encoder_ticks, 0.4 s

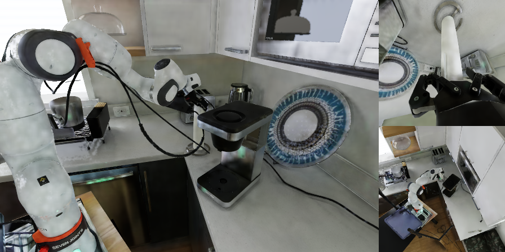R joints 2 1 3 -126 2 172 -2, 694 61 255, 67 6 -74, -9 100 1, 87. Camera 26 -571 601, 61 66 -44, 72 -69 -2
2069,2065,2087,616,2069,4001,2021,87

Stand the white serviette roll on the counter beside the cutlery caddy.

2066,2064,2086,614,2043,4005,2043,34
